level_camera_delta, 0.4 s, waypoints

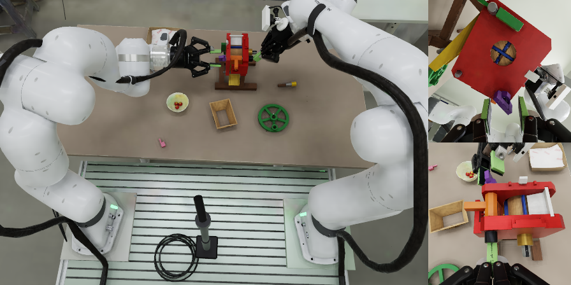R 159 896 691, -64 77 -5, 1 7 100, 0. L 24 897 690, 100 0 -1, 1 -79 62, 43. Camera 1076, 1 92 38, 100 -1 0

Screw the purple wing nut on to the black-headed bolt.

R500500500500500500501 L500500500424501502499
